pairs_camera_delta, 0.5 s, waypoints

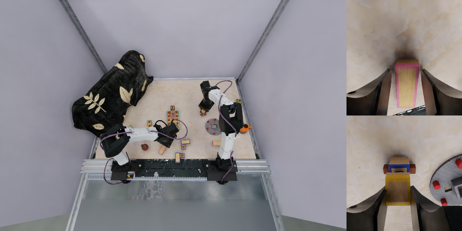R 232 -42 1058, 17 29 94, 79 53 -30, 31. L -50 198 989, 17 26 95, 86 44 -27, 42. Camera 979, -2 -48 -88

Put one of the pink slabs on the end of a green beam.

R: position x=+1 y=+12 z=+15 rotation rx=-2.7 ry=+0.6 rz=-0.8 grip=-31 | L: position x=+0 y=+0 z=+0 rotation rx=+0.1 ry=+0.1 rz=+0.2 grip=-42
